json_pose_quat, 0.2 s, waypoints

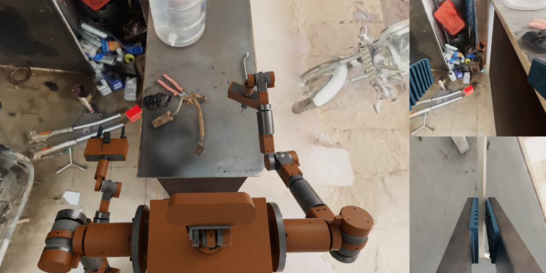R 575 -193 66, 14 -8 -99, -45 -89 0, 6. L 460 401 79, 92 2 -39, 0 -100 -3, 88. Camera -9 14 1246, 34 -2 -94, -2 -100 1
{"right": {"position": [0.575, -0.193, 0.066], "rotation": [0.021, 0.969, -0.233, 0.078], "gripper": 0.006}, "left": {"position": [0.460, 0.401, 0.079], "rotation": [0.015, -0.832, 0.008, -0.554], "gripper": 0.088}}

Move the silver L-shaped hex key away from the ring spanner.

{"right": {"position": [0.573, -0.180, 0.058], "rotation": [0.021, 0.968, -0.238, 0.082], "gripper": 0.000}, "left": {"position": [0.458, 0.400, 0.077], "rotation": [0.016, -0.833, 0.008, -0.554]}}
